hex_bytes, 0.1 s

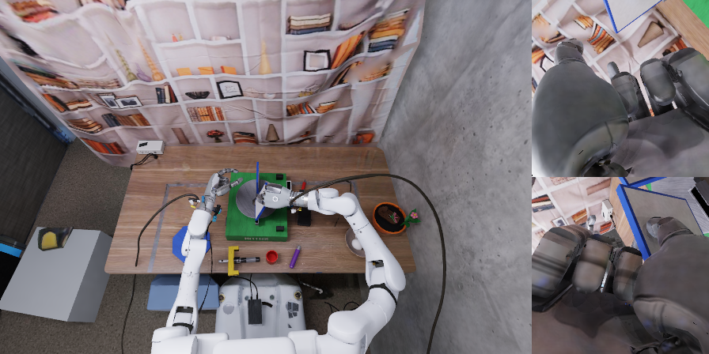R 8 1012 485, -28 72 64, 91 40 -5, 6, tips -44 -155 226, -43 -168 226, -19 -137 132, 1 -142 128, 18 -151 119. L -106 996 569, 90 28 33, -41 32 85, 41, tips -82 139 222, -81 190 223, -42 139 132, -21 145 131, -2 149 119. Camera 1304, 1 87 49, 100 -1 0

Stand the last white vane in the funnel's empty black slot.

7D08158267F68007ECFFF800800800800800800800800800800800800800800800800800800800800800896800800800800800800800800800800800800800800800
